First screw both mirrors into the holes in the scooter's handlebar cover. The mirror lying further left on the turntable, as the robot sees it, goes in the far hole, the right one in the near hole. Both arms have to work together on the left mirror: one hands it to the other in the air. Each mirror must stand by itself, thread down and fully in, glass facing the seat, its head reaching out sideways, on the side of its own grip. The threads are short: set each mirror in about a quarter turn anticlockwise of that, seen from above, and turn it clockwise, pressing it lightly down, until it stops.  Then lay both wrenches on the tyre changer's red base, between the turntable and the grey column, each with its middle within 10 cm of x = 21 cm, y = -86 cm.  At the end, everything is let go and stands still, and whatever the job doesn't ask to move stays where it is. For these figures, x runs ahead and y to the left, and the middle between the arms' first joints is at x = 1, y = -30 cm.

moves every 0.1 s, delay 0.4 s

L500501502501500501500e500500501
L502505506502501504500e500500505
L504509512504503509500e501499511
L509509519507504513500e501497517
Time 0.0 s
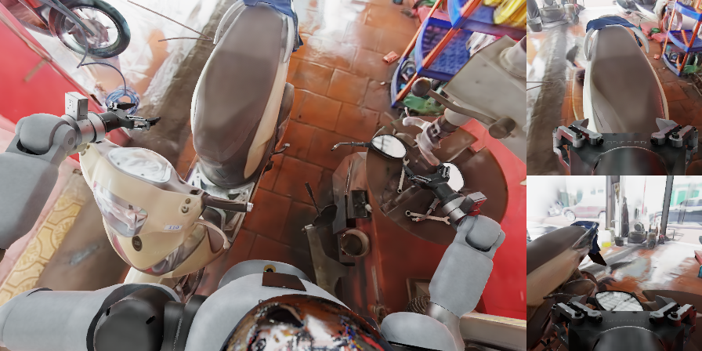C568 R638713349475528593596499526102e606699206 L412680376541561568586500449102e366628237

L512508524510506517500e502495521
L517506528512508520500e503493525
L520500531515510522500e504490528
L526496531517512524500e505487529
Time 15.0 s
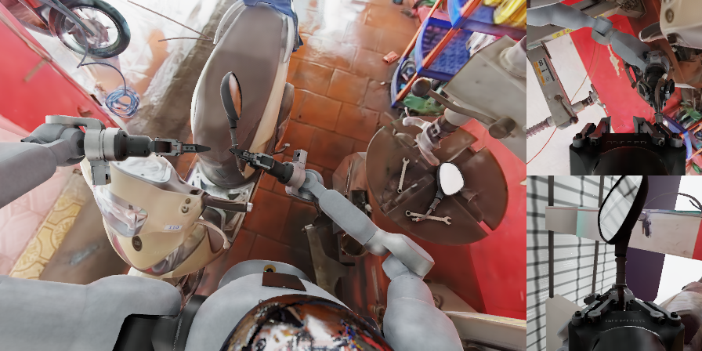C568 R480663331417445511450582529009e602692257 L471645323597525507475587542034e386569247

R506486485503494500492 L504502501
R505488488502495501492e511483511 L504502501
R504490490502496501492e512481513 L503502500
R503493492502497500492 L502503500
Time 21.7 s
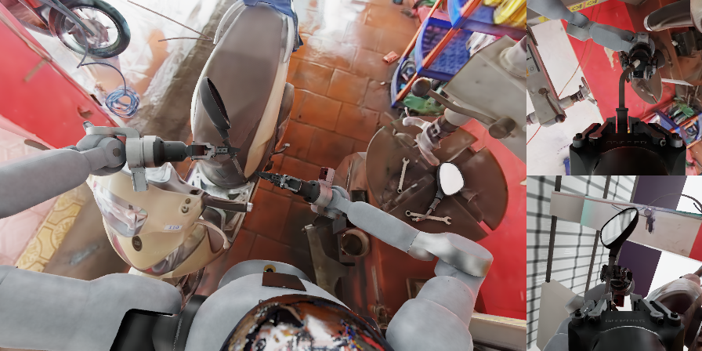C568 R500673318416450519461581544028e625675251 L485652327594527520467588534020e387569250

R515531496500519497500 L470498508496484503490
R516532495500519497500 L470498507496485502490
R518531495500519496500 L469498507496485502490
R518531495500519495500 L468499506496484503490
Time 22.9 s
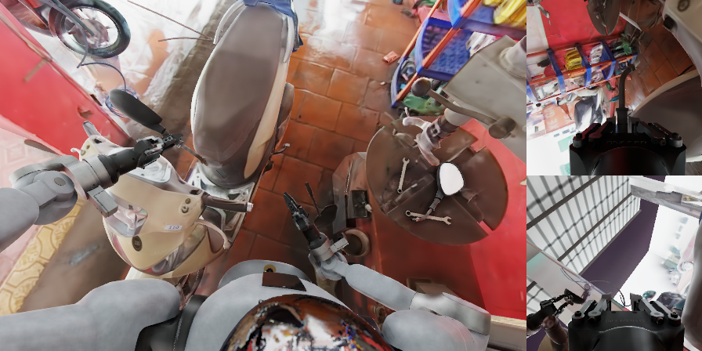C568 R522708314447461575519581555028e624685217 L448651336562543566450586490020e408549227

R531506494495512492500e493490454 L473498502497488502490
R527506493496510494500e492491458 L477498501498490502490
R528505493495509494500 L478499501498490501490
R532504493494511492500 L473499502497488502490
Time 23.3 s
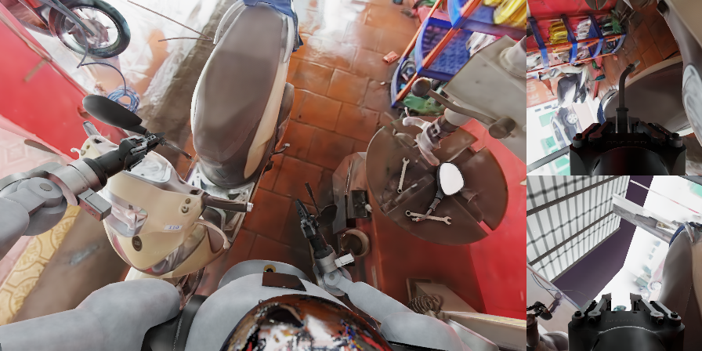C568 R533714311458470586537581546028e622685202 L437651337549547573451585478020e416545223

R527502492495509493500e495485467 L476499502498490502490
R528502492495509493500 L477501501498490502490e505499492
R534503493494511491500 L472502500497488502490e506500491
R527502494495508493500e493486474 L478497501498490501490
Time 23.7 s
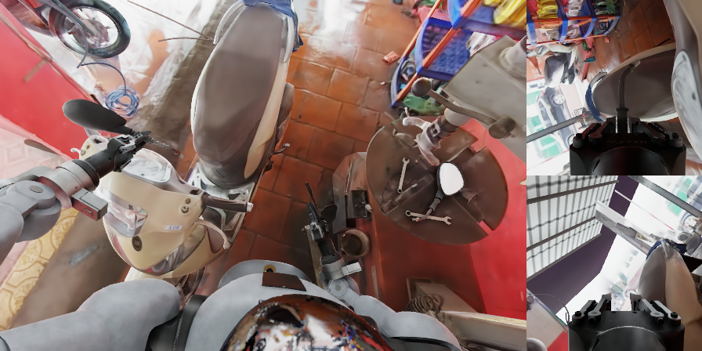C568 R544717309468480593551579534028e621681188 L428651338536550578454583468020e422543222

R527502494495508493500 L477496501498490501490
R534504494493511492500 L472498502497488502490e506499493
R526502495495508493500e488489476 L477499501498491502490e500502492
R525501495495508493500e480492471 L477496503499491502490
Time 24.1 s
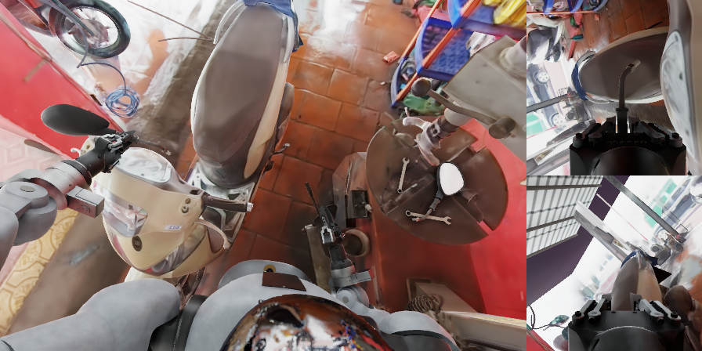C568 R556719306479491597564574521028e620674177 L418651338523554581458580458020e425542220

R535504494493512492500 L471496503498487502490
R527502495495509494500 L476497502498490502490e500501494
R525502496495508494500e476496477 L477499501497491502490e494503492
R532505495492511491500e466497471 L472496502498488501490
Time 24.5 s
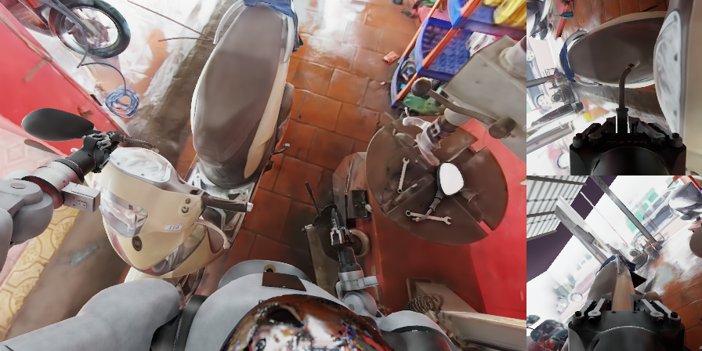C568 R567721304490501600573568507028e617669169 L409651338510558581463578449020e428541218

R529503495494510494500 L477494503499491502490
R527501497495509494500 L477496501498490502490
R533504497493511491500e470503483 L471498499497487502490e495502498
R524502497495508494500e467504483 L477497500498491502490e489505492
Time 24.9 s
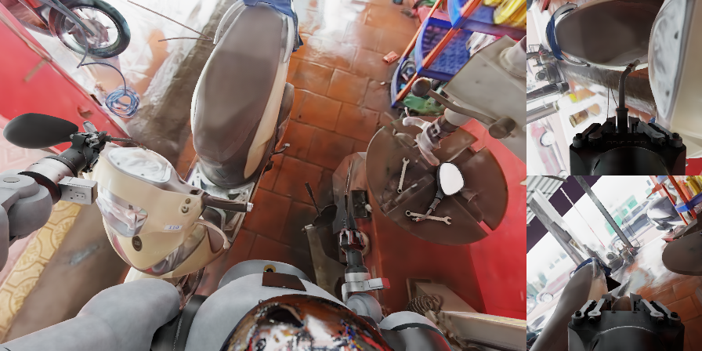C568 R578724302504511599580559490028e610666161 L399652338497561579471575441020e428541218

R528502496494509495500 L480495501499491501490
R534504496492510492500 L473494499498488502490
R526500498494508494500 L477496499498491502490e495502500
R526501498493508495500e488504497 L478496498498491502490e491503497
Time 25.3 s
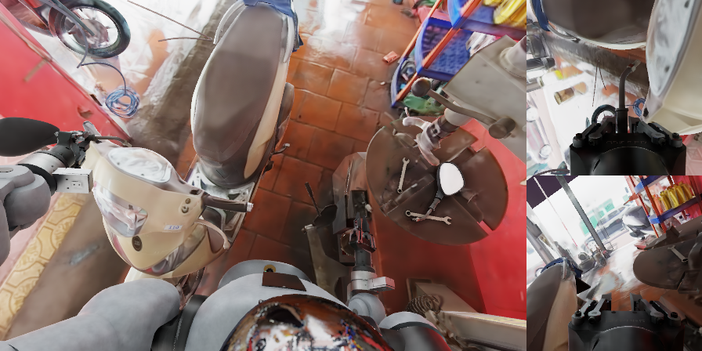C568 R590726301519518596584549474028e601666154 L389652338483564575479572434020e429541219

R532502497491509494500e489505498 L476495497498489501490
R530499498493508494500 L478493499499490502490
R530498498493507495500 L478495497498491502490
R534500497490507496500 L476496494497489501490e494502502
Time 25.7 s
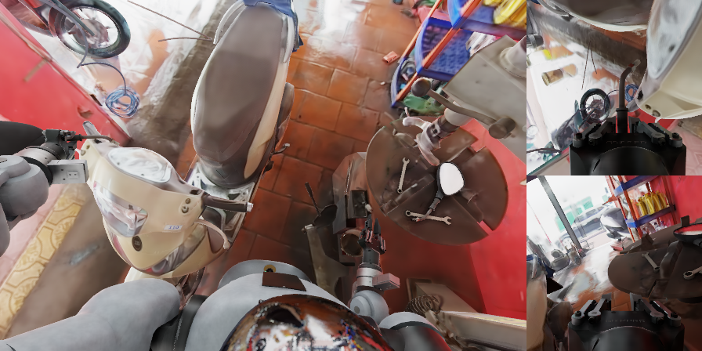C568 R601728299532526591583538459028e596667151 L380651337472566570488570429020e427541219

R532498498491506496500 L476495495498490502490e491503500
R532495499490505497500 L479494496499490501490
R535497498488505499500 L477493493498489501490
R532493500490504499500 L478494493498490502490
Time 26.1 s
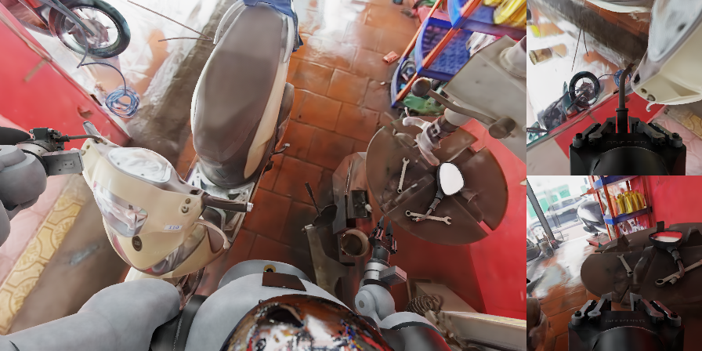C568 R614730297545535582580525446028e594668152 L371650335461568563498567426020e426541221

R532493500489503499500e509505508 L477494493498490502490e495501506
R533495499488503500500e509507510 L478496492497489501490e493502507
R533492500490504500500 L480496495498490501490
R519494502495502500500 L488496499499495502490
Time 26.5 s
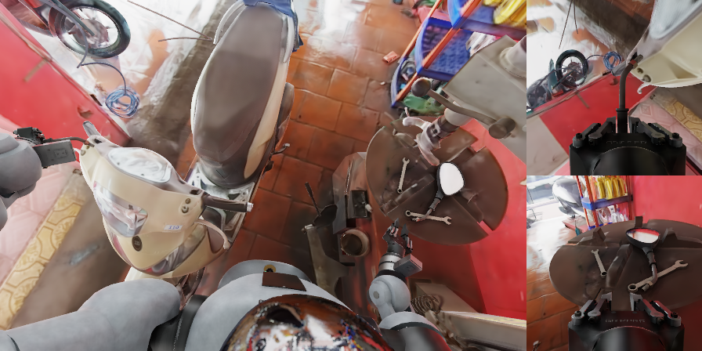C568 R629730295552548570576512436028e599669155 L362649331451569553510565425020e424541223

R514498505498501499500 L492501498499497501490
R513504505497501500500 L494505498499497500490
R515504505497501500500 L494505498500496500490
R513502504498501500500 L495503498500497501490
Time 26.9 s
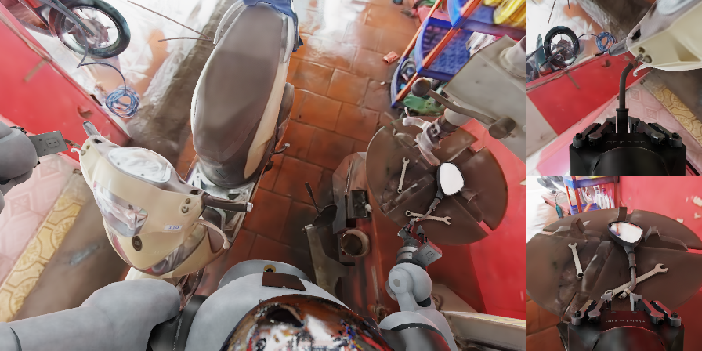C568 R639729294554558560573503432028e603671158 L355648328444570544518563424020e423542226

R511503503 L496502499e506497510
R509502503498501500500 L497503499499499501490e507497511
R508502502 L496502497499498501490
R508501503499500499500 L496502498
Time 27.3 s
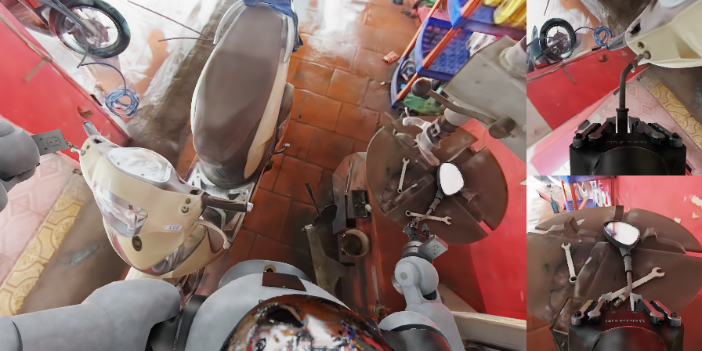C568 R643731295555561558572501431028e605673161 L353650327442570542521562425020e423542229

R508502502498500500500e511497506 L496502499499498500490
R506501503e512496506 L497502498e506498509
R504499502 L498499500e507498507
L497498500
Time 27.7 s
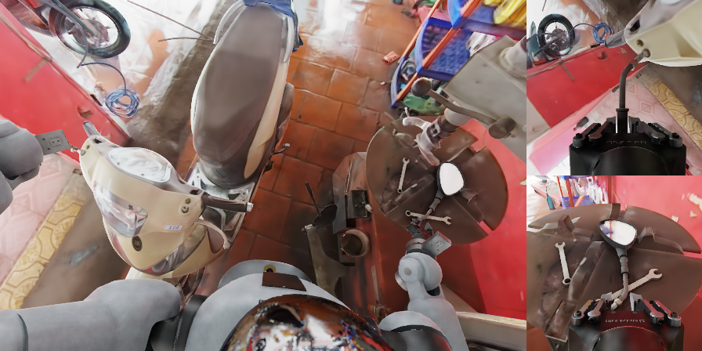C568 R646732296555562556572499430028e607674163 L352651327441570540522562425020e424541231

L497499499
L497498499
L498498500
L498498500
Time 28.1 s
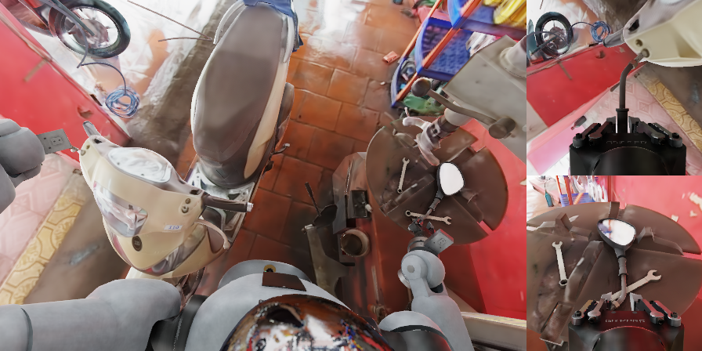C568 R648733297555563555572498430028e609673165 L352652327441570539524561425020e425541233

hold
hold
hold
L501502500500499502490
L501505500500497503490
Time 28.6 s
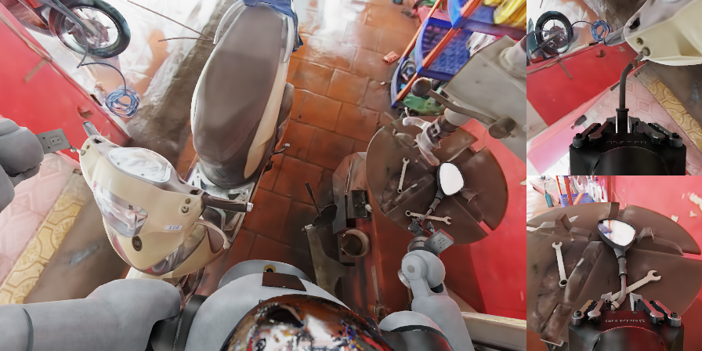C568 R648733297555563555572498430028e609673165 L352652327440570539524562425020e425541234

L504506501499497504490
L504506501499497504490e514497524
L504505501499497504490e520496527
L503504500498496505490
L502504500498496505490
L503505501499497505490
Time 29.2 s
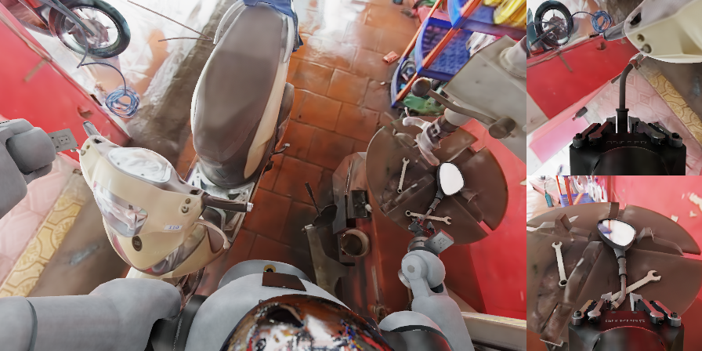C568 R648733297555563555572498430028e609673165 L351653327435567536524563426020e426541238

L503506501499498503490e521500525
L505509500e525500525
L502507499
L501508498
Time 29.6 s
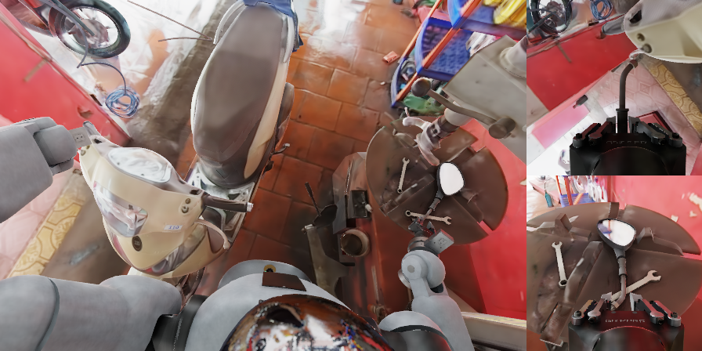C568 R648733297555563555572498430028e609673165 L351654327429563531524563426020e432540247

L501507498e508502511
L502505499e511501511
L501503498
L501504498
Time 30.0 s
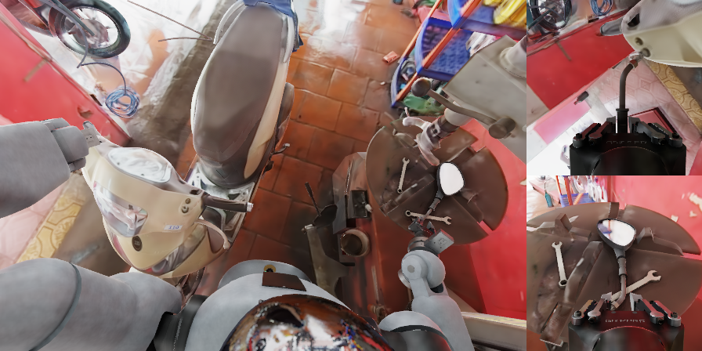C568 R648733297555563555572498430028e609673165 L353656327427562530523563426019e438540255

L501504498
L501504498
L501504498e505501507
L501505499e506501508
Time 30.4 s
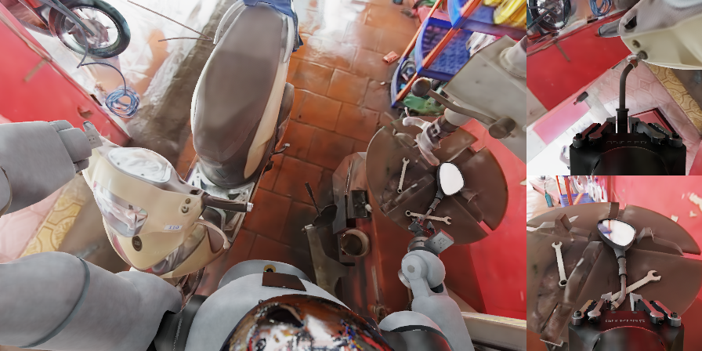C568 R648733297555563555572498430028e609673165 L353658328427562530523563426019e440540257

L501504499
L502505498
L502504498
L502505499
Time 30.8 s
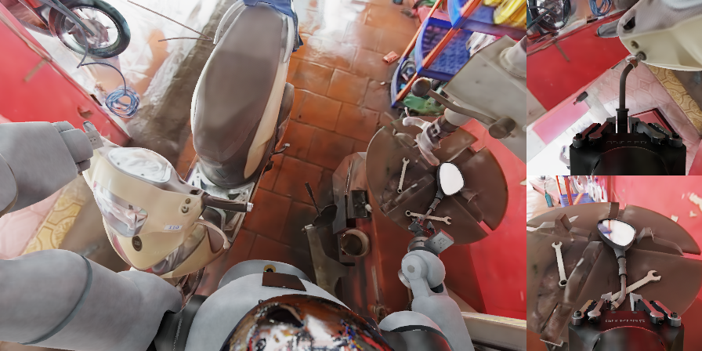C568 R648733297555563555572498430028e609673165 L353659328427562530523563426020e441541258

L502505499
L502505499
L503505499
L503505499
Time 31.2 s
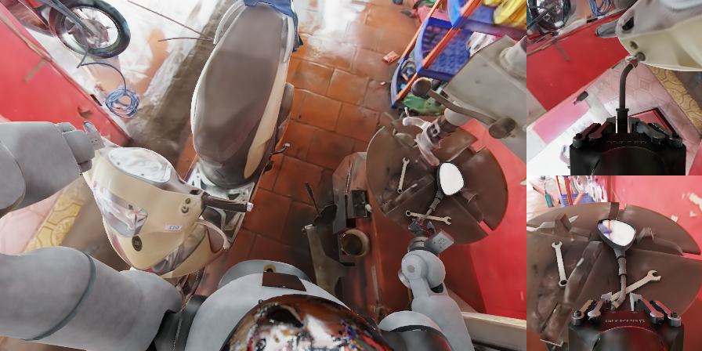C568 R648733297555563555572498430028e609673165 L353659328427562530523563426020e442541260

L502505499
L502505499e503501505
L503505499e504501506
L503505499
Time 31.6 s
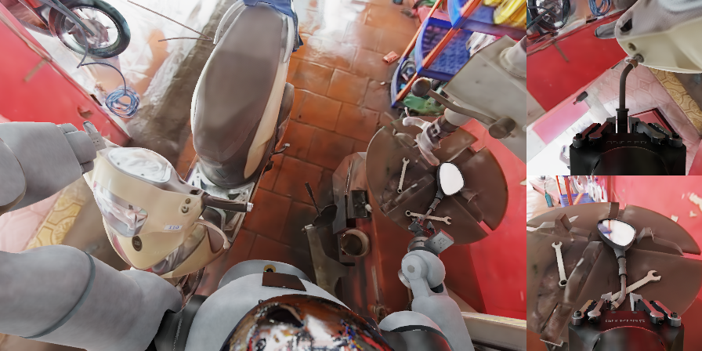C568 R648733297555563555572498430028e609673165 L353660328427562530523563426020e441541261

L500500500
L500500500500500500490
hold
hold
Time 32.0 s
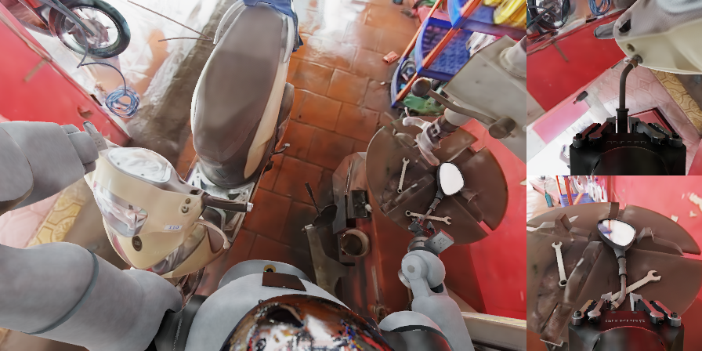C568 R648733297555563555572498430028e609673165 L354661328427561530523563426020e442542262

hold
hold
L498502503502508500490
L496503506504515500490
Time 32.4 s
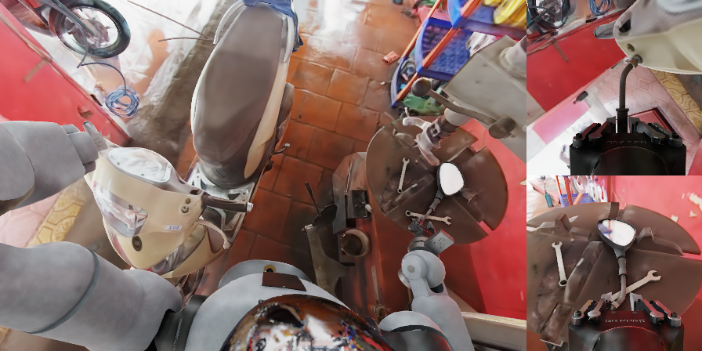C568 R648733297555563555572498430028e609673165 L353661328427561530523563426020e442542262

L497504505506517499490
L498504505506518499490e468500475
L498504506505518499490e465502475
L499504505505517498490
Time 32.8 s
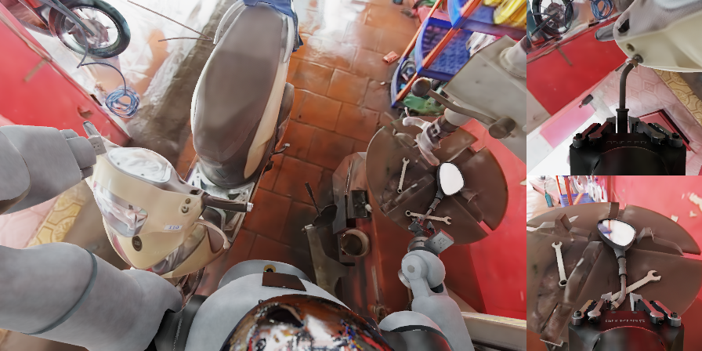C568 R648733297555563555572498430028e609673165 L353661329429560536516564425020e440542261

L499504505506517498490
L499505506506517498490
L498503506505517499490
L498502507505518499490
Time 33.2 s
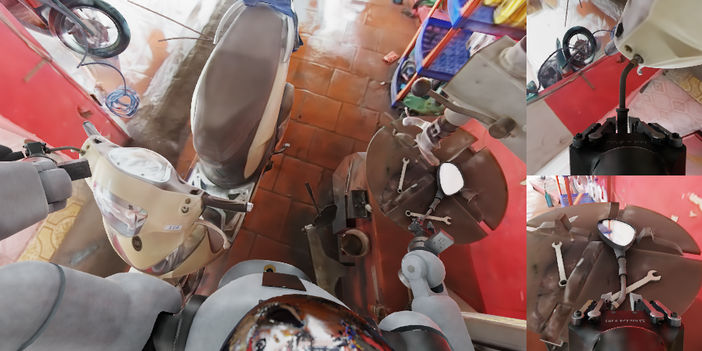C568 R648733297555563555572498430028e609673165 L351662333441556558495570428020e429542253

L499502507505518499490
L499501507505517499490
L499501507505517499490
L500501507505517499490
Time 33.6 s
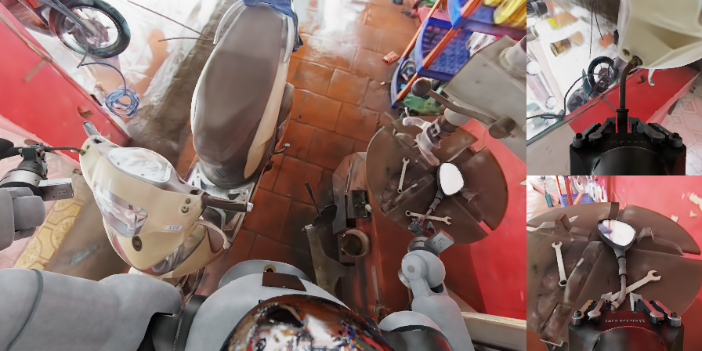C568 R648733297555563555572498430028e609673165 L351662336459551576477575437020e419545250

L500500507505518499490
L500500507505518500490
L500500506505518500490
L501500506504518500490
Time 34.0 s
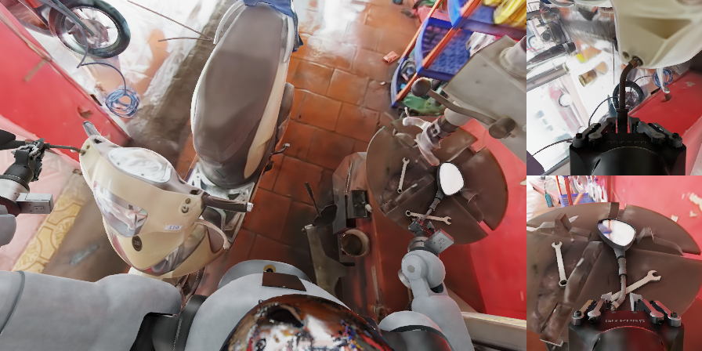C568 R648733297555563555572498430028e609673165 L351662340481545587463579451020e408550250

L501500506504517500490
L501500506505517500490
L501500506505517500490
L501500506504517500490
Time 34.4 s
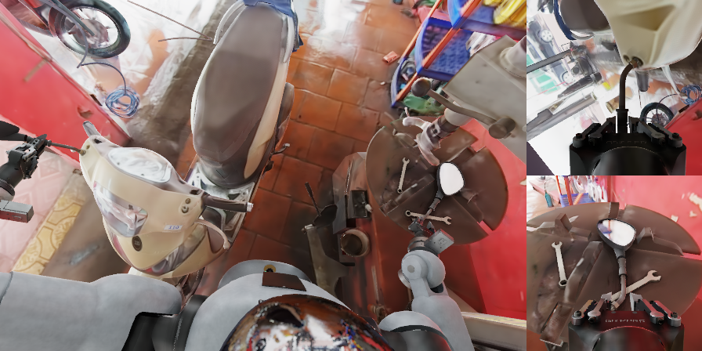C568 R648733297555563555572498430028e609673165 L352662343505538592451582469020e397558250

L500500504502511500490e481521489
L500500504503510501490e481522486
L502499505504513501490
L501499505503511500490
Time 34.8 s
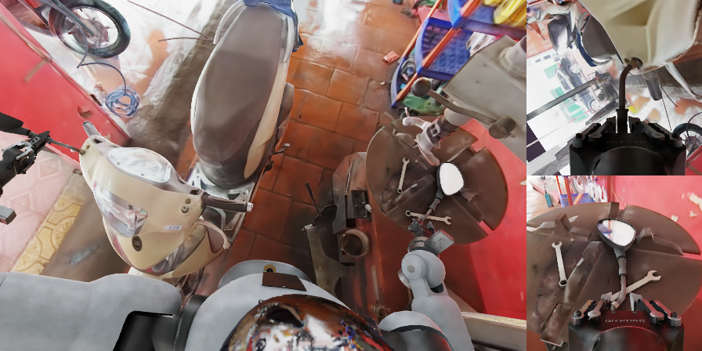C568 R648733297555563555572498430028e609673165 L354661346531531590446583490020e386569249

L499500504501505500490e490513493
L498500502e495506492
L498500502
L498501501
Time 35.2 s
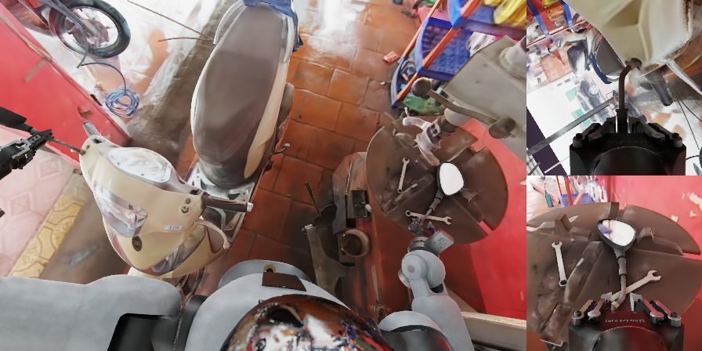C568 R648733297555563555572498430028e609673165 L356661347546528585445584502020e380577247

L498501501
L498501501
L498501501
L498501502
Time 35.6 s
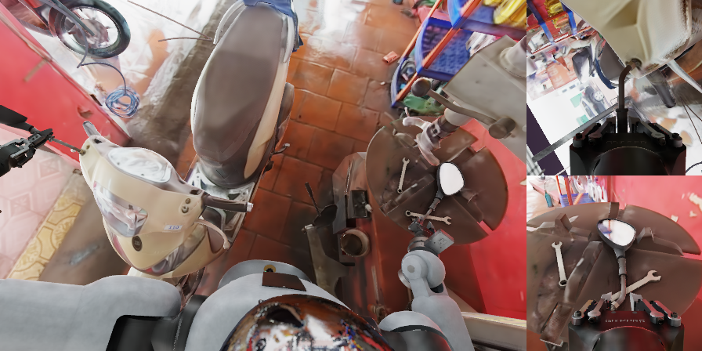C568 R648733297555563555572498430028e610673165 L356661347547528584445583503020e379579246

R507507505 L497501500499494500519
R514513510501500499500 L496501499498489500519
R519515512 L497502497497488500516
R520516511501499499500 L502502497497489499506e510484487
R519515513 L499498487498493498500e508487485
R517517512 L497493477499496498500
R510510510 L492492474
R506505505 L493492477
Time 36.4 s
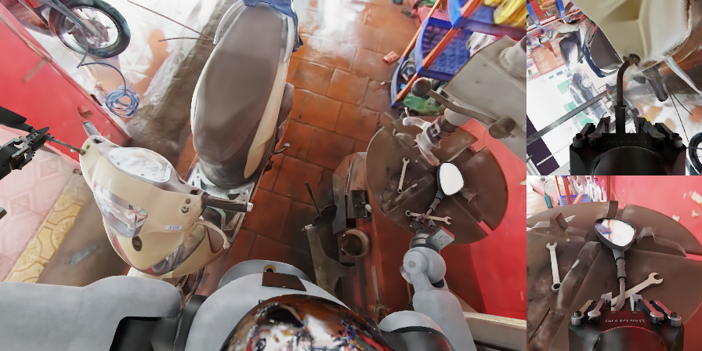C568 R654737300555562556572499431028e611675168 L353661347534531589444583493036e382574244

R502503503 L494494481
R502503503 L495495485e499500483
R501502503 L496495488e498501480
R501501502 L496495490
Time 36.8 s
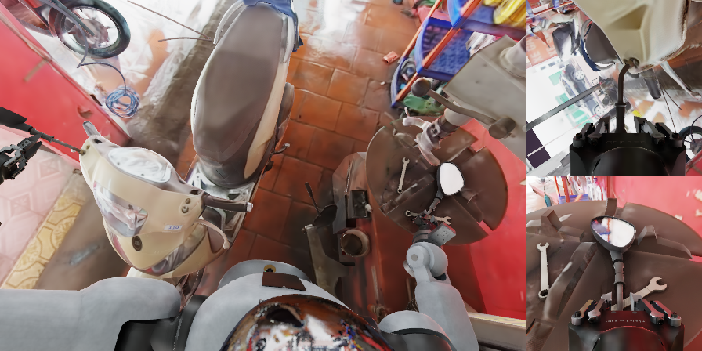C568 R659742304555561556572499431028e614677173 L351659339530532590445583489037e385569239

R501500502 L496496492
R501500502 L497497493
L498498496e497503486
R500502502 L499499498e496505484
